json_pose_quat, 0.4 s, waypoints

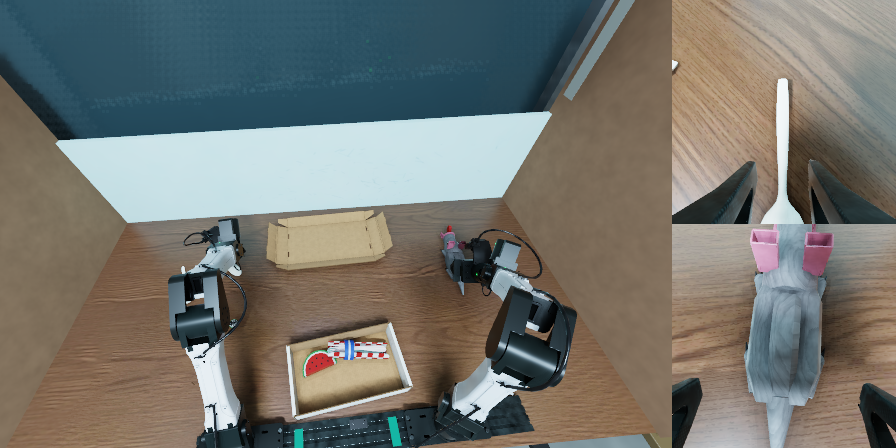R 397 -437 81, 64 -5 -76, -9 -100 -1, 89. L 541 381 57, 47 50 -73, 71 -71 -2, 31. Camera -45 9 872, 65 -4 -76, -8 -100 -2
{"right": {"position": [0.397, -0.437, 0.081], "rotation": [0.009, 0.938, -0.042, 0.344], "gripper": 0.089}, "left": {"position": [0.541, 0.381, 0.057], "rotation": [0.150, -0.860, -0.353, -0.337], "gripper": 0.031}}

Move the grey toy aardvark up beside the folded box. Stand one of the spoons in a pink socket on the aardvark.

{"right": {"position": [0.428, -0.442, 0.050], "rotation": [0.017, 0.936, -0.046, 0.349], "gripper": 0.090}, "left": {"position": [0.553, 0.398, 0.027], "rotation": [0.151, -0.858, -0.357, -0.337], "gripper": 0.030}}
